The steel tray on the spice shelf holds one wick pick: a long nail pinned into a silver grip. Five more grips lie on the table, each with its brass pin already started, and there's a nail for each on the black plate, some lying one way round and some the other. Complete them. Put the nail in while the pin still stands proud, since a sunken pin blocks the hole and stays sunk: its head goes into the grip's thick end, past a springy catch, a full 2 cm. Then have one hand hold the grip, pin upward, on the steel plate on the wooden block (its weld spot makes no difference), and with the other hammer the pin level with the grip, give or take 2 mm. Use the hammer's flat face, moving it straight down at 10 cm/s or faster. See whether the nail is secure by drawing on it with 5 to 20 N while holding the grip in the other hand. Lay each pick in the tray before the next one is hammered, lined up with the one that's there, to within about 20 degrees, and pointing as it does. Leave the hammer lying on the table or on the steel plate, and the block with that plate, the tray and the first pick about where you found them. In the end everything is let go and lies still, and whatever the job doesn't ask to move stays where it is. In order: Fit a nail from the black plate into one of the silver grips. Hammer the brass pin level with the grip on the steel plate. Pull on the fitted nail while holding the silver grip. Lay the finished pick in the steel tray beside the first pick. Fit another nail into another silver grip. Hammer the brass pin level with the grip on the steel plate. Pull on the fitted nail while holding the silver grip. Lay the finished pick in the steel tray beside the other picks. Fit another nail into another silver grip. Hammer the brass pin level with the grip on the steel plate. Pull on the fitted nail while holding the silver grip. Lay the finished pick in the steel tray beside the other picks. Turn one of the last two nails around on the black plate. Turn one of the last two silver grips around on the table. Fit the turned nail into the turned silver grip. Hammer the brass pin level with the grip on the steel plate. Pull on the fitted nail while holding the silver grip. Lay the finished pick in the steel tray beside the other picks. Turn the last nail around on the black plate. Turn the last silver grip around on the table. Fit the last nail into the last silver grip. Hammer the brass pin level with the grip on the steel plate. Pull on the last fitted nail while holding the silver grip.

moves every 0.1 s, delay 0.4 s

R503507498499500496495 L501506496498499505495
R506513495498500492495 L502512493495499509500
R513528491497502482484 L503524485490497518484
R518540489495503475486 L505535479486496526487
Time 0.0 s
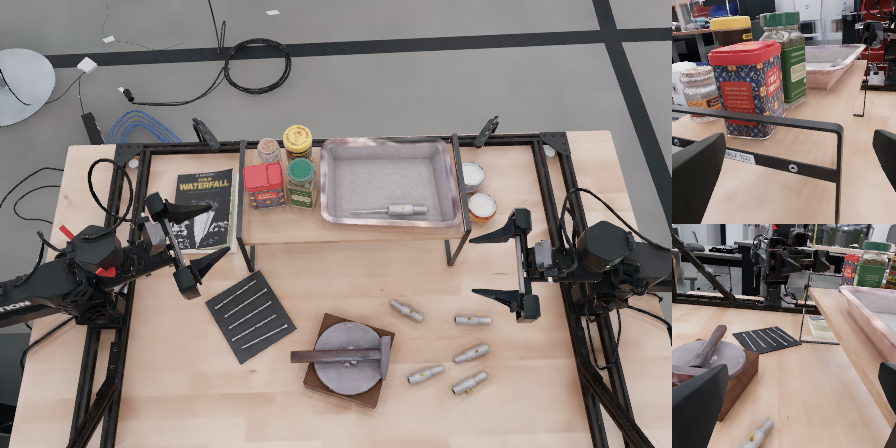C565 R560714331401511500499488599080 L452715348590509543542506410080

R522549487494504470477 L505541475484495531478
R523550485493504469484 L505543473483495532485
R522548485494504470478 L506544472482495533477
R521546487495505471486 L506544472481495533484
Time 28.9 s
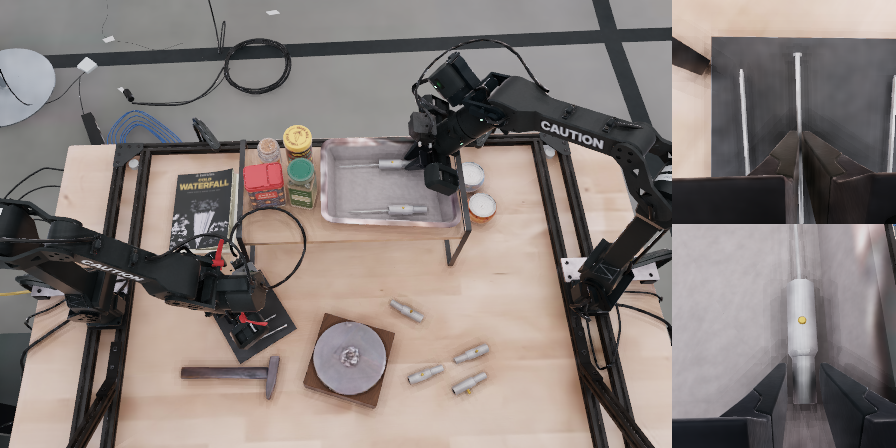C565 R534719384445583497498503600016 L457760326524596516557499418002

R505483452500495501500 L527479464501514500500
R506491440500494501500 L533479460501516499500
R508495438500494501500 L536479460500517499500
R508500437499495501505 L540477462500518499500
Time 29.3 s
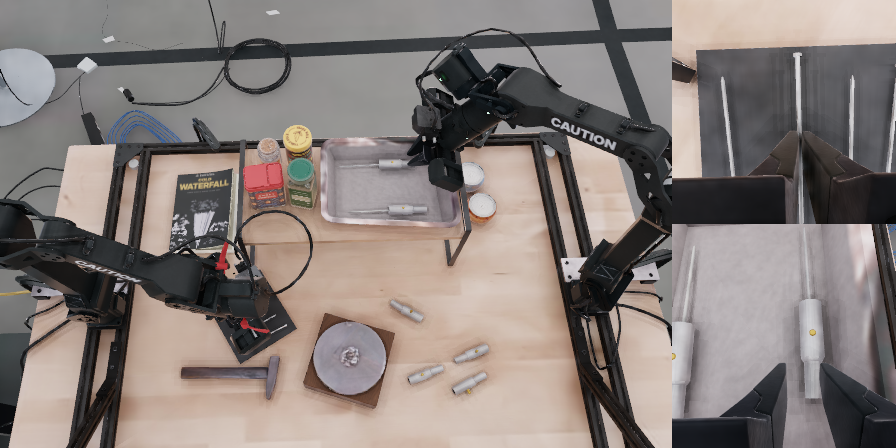C565 R535711380444583496497502600016 L460754322524596515552500415002

R508503437500495501505 L540477463500519499500
R508509439500495501500 L539478465500518499500
R508514440500494501500 L538479467500517499500
R508522442500494501500 L528484476500512500500
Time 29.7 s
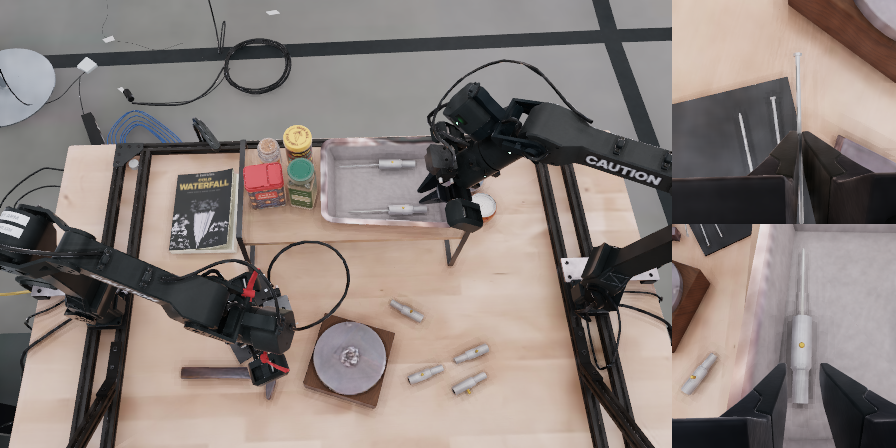C565 R538707357444582492489502599017 L475746307527596509532500405002

R508527443500494501500 L518490484500508500500
R508534448500495501505 L507496493500504500500
R507538452500495502505 L502499497
R507545458500494502500
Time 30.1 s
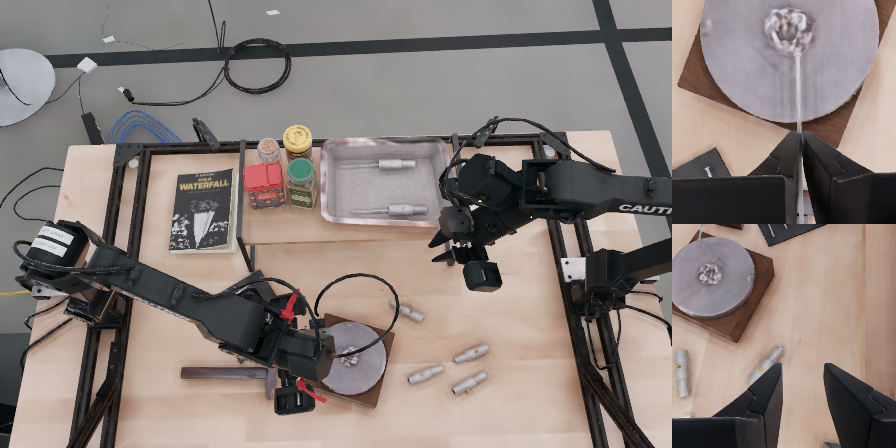C565 R542711332443582487481502598021 L491738295530595502508499400002

R508550462499494501500
R508552467500495501500
R508552470500495501500
R505538479500496501500
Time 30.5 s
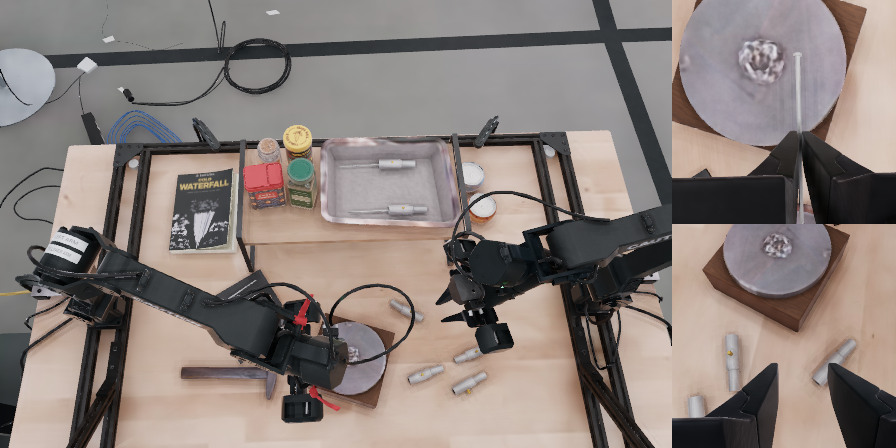C565 R546726311443580483473501596025 L494736292530596500503499400002

R504526486
R501511494
R500504498
hold
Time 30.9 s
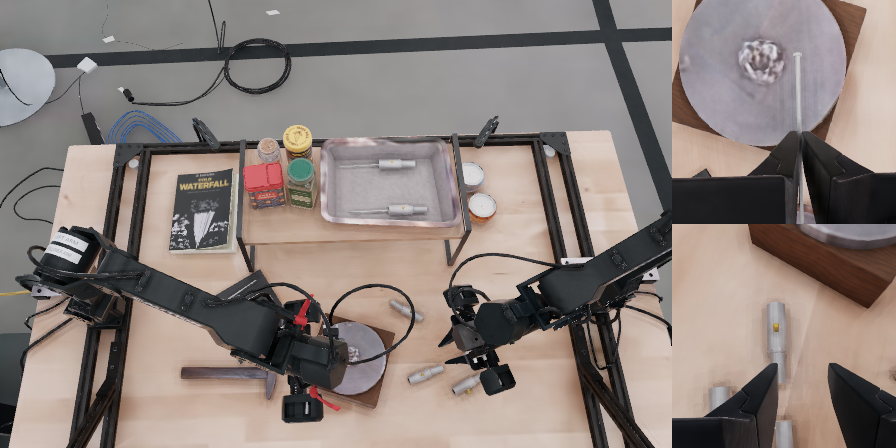C565 R550746299443580479466501594025 L494736292530596500503499400002

hold
hold
hold
R497504499500499501500
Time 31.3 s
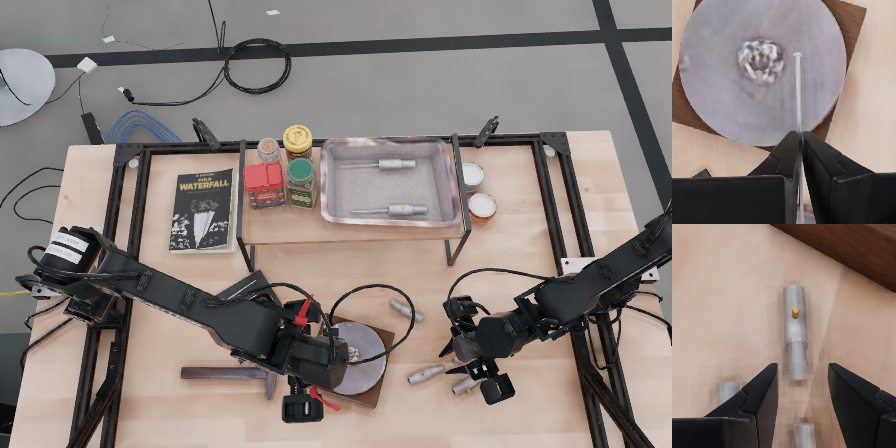C565 R550750297444580478465501594025 L494736292530596500503499400002

R494508497
R492514496
R491517496500499500500
R494513498
R498507500
R501504500500500499474
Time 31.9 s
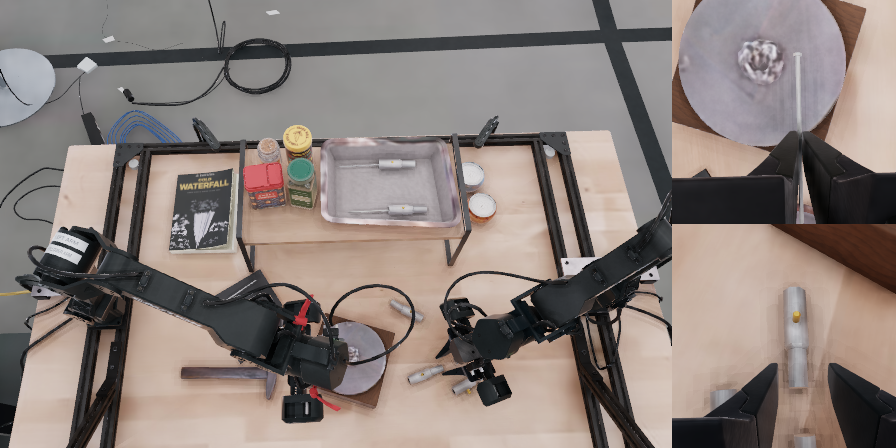C565 R549753296443579478464500593025 L494736292530596500503499400002

R500502500499500500474
R500500499499500500487
R501501500500500500489
R500500500501500500489
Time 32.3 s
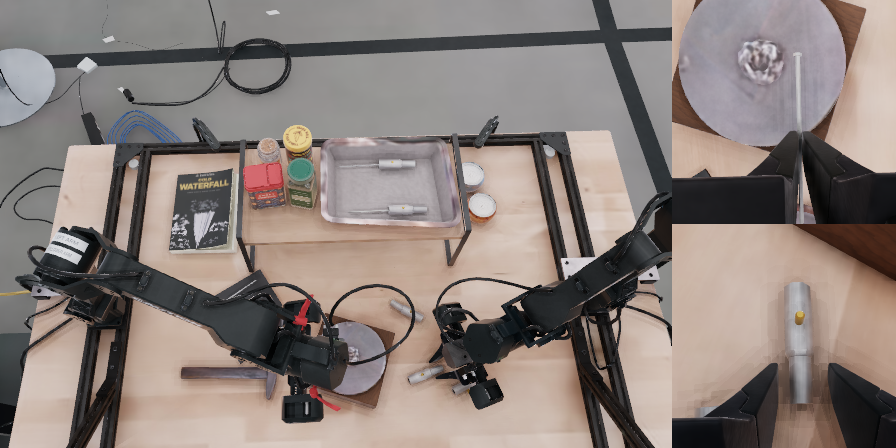C565 R547757295443579477463501593019 L494736292530596500503499400002

R500500500500500500489
hold
hold
hold
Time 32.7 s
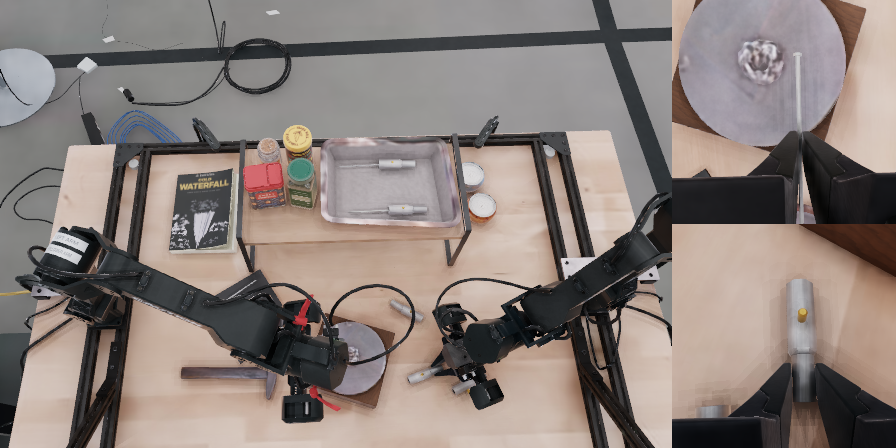C565 R547757295444579477463501593011 L494736292530596500503499400002

R500494500
R499488500
R491475499500504500490
R483464497500508500490
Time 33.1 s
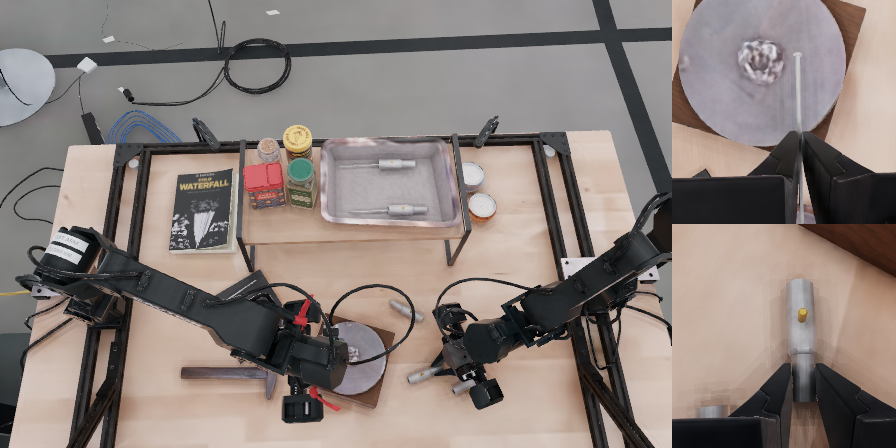C565 R547757295443579477463501593011 L494736292530596500503499400002

R472460497500513500490
R465463498500515500490
R459470499500516500490
R457476500500516501490
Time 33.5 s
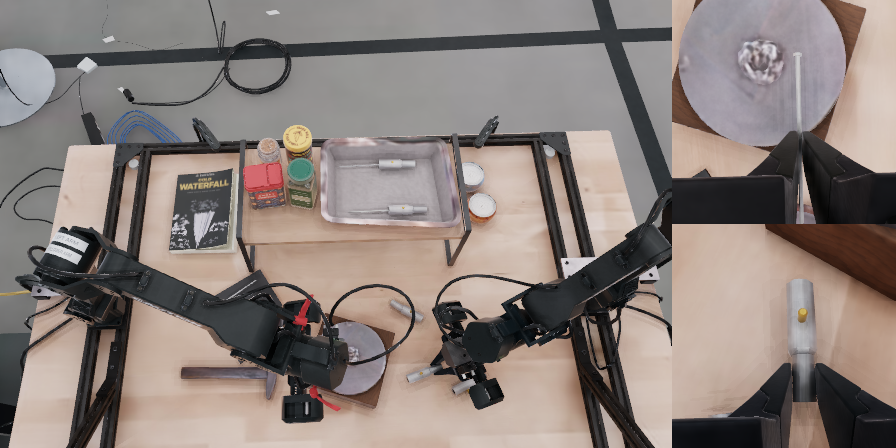C565 R545751295443580478466501594011 L494736292530596500503499400002

R467485500500512500490
R477490500500508500490
R489496501500504500490
R496498500
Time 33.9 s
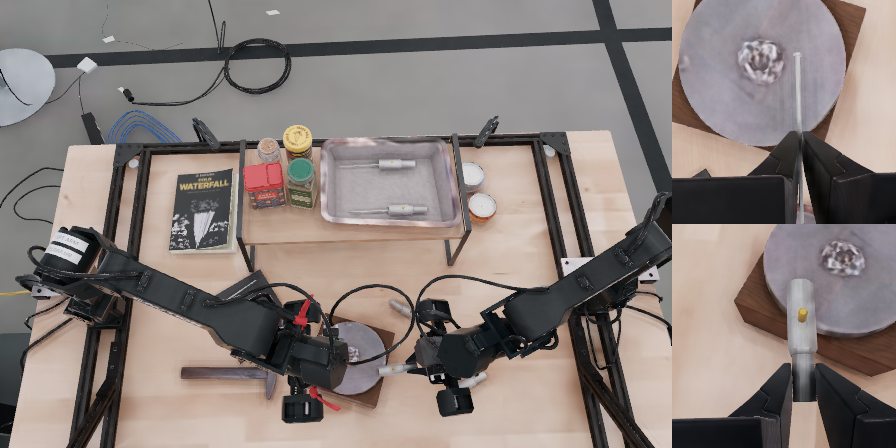C565 R531738293440580491486501599011 L494736292530596500503499400002

hold
hold
hold
hold
